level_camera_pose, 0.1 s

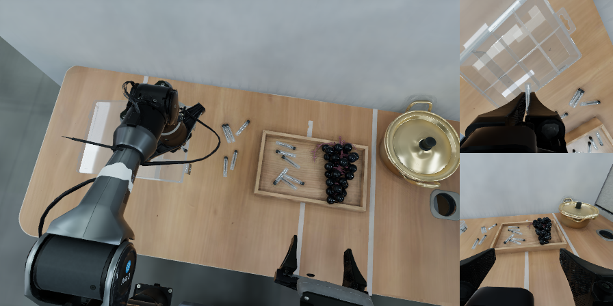R 171 619 -16, 19 39 90, 97 5 -23, 99. L -119 666 212, 0 100 3, 71 -2 70, 8. Camera 750, 0 96 27, 100 0 0
R543655246519539590597505477099 L470667303500600503571498570008

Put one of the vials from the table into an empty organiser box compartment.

L464668307500600502553499585002
